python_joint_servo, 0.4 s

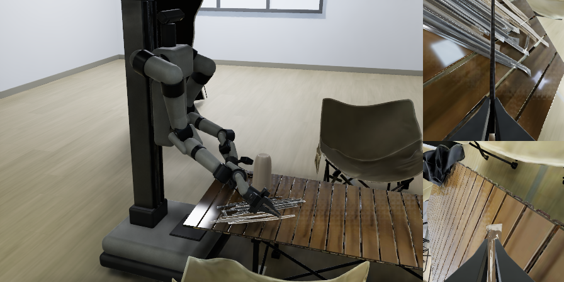R joints 15 -19 29 -99 37 31 -1, 574 -270 82, 88 -8 -46, -44 -44 -78, 6. L joints 34 26 -19 -124 14 44 -27, 326 -35 41, 29 -76 -57, -53 -63 57, 4. Torso joints 400. Base. Camera 865 -1675 875, -34 88 -34, 93 36 0
right.servo_j([0.270, -0.334, 0.499, -1.721, 0.649, 0.548, -0.013])
right.gripper.move(0.006)
left.servo_j([0.589, 0.456, -0.340, -2.160, 0.238, 0.766, -0.472])
left.gripper.move(0.004)
torso.move(0.400)
base.move(0.000, 0.000, 0.000)

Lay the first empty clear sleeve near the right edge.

right.servo_j([0.270, -0.305, 0.469, -1.720, 0.606, 0.549, -0.013])
right.gripper.move(0.000)
left.servo_j([0.648, 0.524, -0.300, -2.265, 0.238, 0.707, -0.473])
left.gripper.move(0.000)
